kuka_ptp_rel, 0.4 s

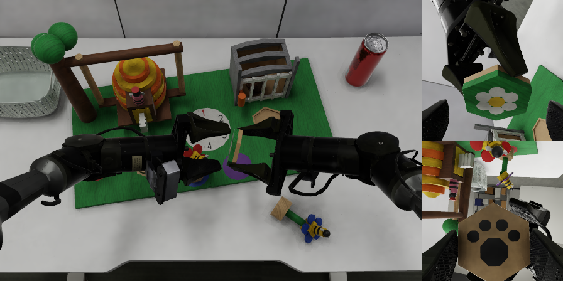R joints 14 88 -45 85 53 53, 281 -57 225, 22 88 -41, -97 20 -11, 59. L joints -25 95 -46 73 -54 28, 281 -15 230, 20 -95 -25, -39 16 -91, 81. Camera -1 -8 889, 41 1 -91, 2 -100 0

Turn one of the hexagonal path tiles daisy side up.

R: GRIP(18.2)
L: PTP_REL {A1 -1.17, A2 1.30, A3 -1.09, A4 -1.17, A5 0.78, A6 0.62}
L: GRIP(82.2)
